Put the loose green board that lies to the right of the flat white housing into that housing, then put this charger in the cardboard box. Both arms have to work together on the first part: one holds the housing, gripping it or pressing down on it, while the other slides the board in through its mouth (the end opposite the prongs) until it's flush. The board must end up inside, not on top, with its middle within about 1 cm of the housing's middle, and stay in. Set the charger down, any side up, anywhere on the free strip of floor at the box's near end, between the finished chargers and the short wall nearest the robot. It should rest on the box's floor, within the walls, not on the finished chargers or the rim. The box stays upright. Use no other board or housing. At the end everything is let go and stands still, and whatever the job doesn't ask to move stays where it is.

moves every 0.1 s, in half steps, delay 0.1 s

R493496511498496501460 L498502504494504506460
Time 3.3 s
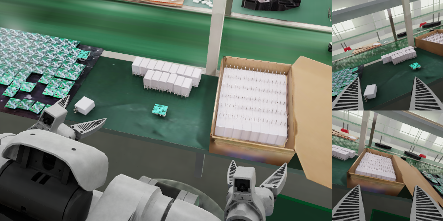C548 R562699376536537586592470474119e476664235 L443699425537537585584526452118e338638316

R485492521498492501460 L498502508488510512460
R478482534496486500467 L498506508481516519473
R474480542496484500491 L495506510477520523500e501512509
R477476547496484498500 L494504513477522523500e500522535
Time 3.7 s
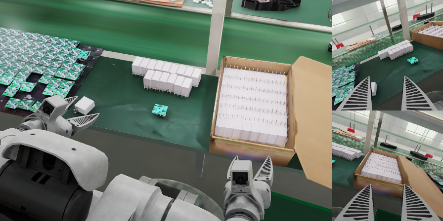C548 R558699381529540587594471482068e481670237 L442700427540549577577528442073e338635318

R475478548495482499500 L493498520478520522500
R473478549496482500500 L496498524479522524500
R475478548497484499500 L497496525481524523500
R473480549496484500500 L496500524479524524500
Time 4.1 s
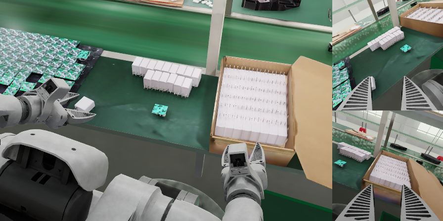C548 R552697389518544588596471495065e496685245 L441701429541568561563528427072e337634331

R473482549496482500500 L495502522477524523500e518420604
R476482549496482498500e587552583 L493502523478526522500e526422594
R478488548496484498500e581540584 L492514514477526523500
R478490548496484500500 L490514518478526525500
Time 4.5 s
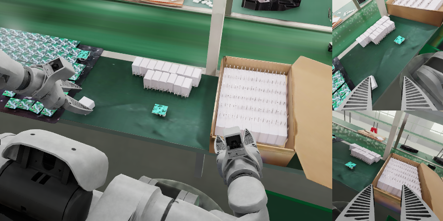C548 R546695398507548587596472508065e514696259 L439701434539582542545523414072e341621350

R477492547495482499500 L490508522479526524500
R472494547495482499500 L488508519484528519500
R485496530497490499500e531508551 L496506509487516513500
R485496530497490499500e518508552 L504498514486516515500e531542570
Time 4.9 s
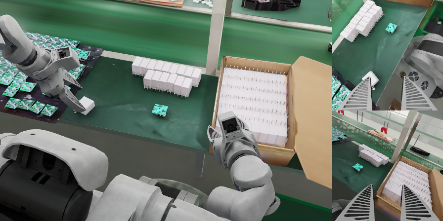C548 R541695406497552585594473520065e530700274 L436706436531592523525516405072e348614364

R476500538496486500500 L501474548492524521500e541532595
R477498544494484501500 L499466564490534527500e552522618
R480500545493484500500 L494462576490544530500e558496628
R478500548495484499500 L492458584490554534500e564456634
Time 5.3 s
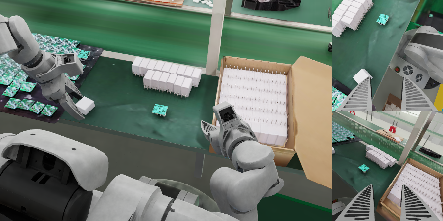C548 R535696413487556582592475531065e534701285 L434711435527595515518510402072e351619370

R480500545495484499500 L488454589491566536500e569422634
R475502543495484499500 L480452591493576539500e574394631
R475504543495482499500 L469450589495584543500e576370622
R476506542493482500500e549478547 L457450587497594546500e579354611
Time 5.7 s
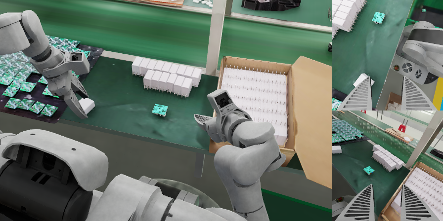C548 R530697421479560577587476542065e541699297 L437715439526596509507507400072e354621378

R475508540495482499500e555474544 L445448582501602548500e579344600
R487508540493486497500 L428450578506610552500e578338586
R484510540493484497500 L413450576511614554500e574336572
R480508540495484499500 L394452573514618555500e570338558
